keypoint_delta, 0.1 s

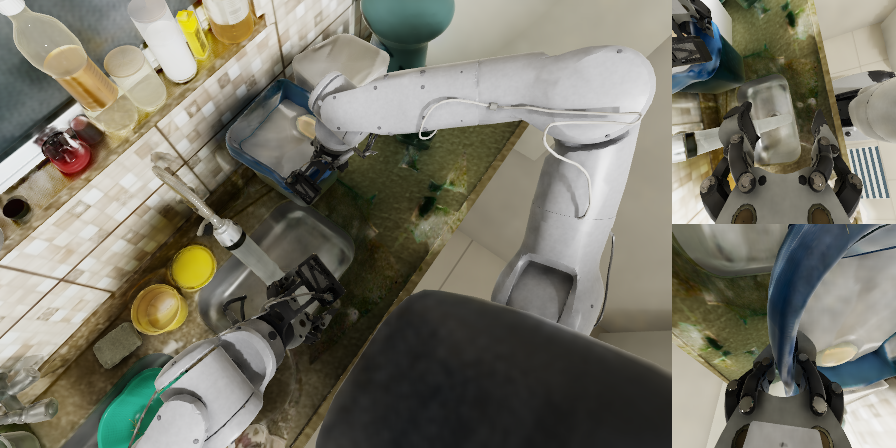R -23 678 385, -15 98 14, -75 -21 63, 9. L -35 589 84, 43 71 56, 65 19 -74, 76. Camera 869, 0 94 34, 100 0 0

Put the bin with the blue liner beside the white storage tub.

R500509505491498504506502492 L500500500497500503503501497
